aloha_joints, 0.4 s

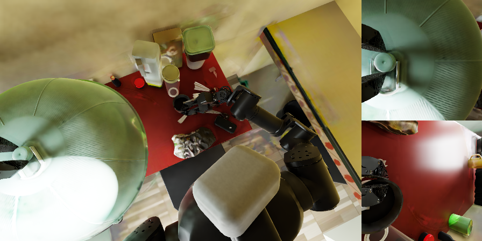R joints -13 -37 29 -116 -6 33 53, 411 -29 67, 19 78 -60, 98 -18 7, 8. L joints -10 144 6 -91 52 25 -99, 354 420 546, 1 -3 -100, -95 -31 0, 37. Camera 207 68 958, 18 -8 -98, -40 -92 0
[-0.175, 2.517, 0.109, -1.586, 0.910, 0.437, -1.720, 0.40, -0.231, -0.647, 0.506, -2.018, -0.101, 0.584, 0.926, 0.08]

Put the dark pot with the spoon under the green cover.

[-0.175, 2.517, 0.109, -1.586, 0.910, 0.437, -1.720, 0.00, -0.214, -0.667, 0.480, -2.121, -0.121, 0.660, 0.923, 0.00]
